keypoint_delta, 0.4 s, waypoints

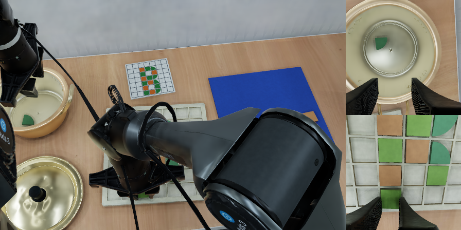R -56 633 211, 9 99 -5, 99 -9 6, 24. L -273 539 398, -3 99 12, 7 -12 99, 42. Camera 655, 0 86 52, 100 0 0

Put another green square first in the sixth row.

R499501500505499503493500503 L500500500500499504500500496
